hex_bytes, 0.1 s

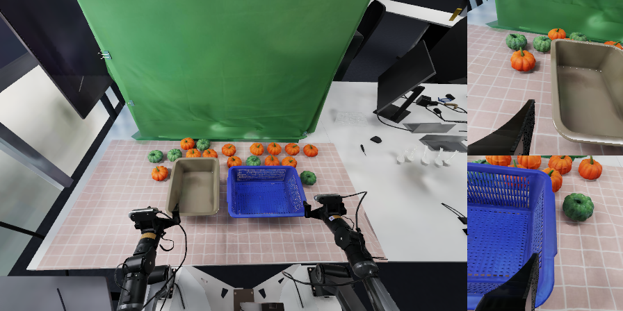R 367 711 321, 2 61 79, 99 -10 5, 100. L -251 678 277, -4 41 91, 99 -10 8, 100. Camera 852, 2 78 62, 100 -3 0

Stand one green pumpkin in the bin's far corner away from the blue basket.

84381F8488257DC7DF0008117FD8167F67CD7E0000
